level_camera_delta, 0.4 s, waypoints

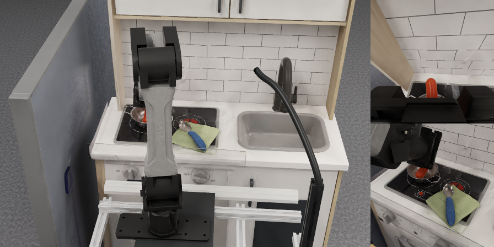R -97 797 1267, -8 45 89, 100 9 4, 40. Camera 914, 0 56 83, 100 0 0

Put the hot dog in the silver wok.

R497456456479500502512
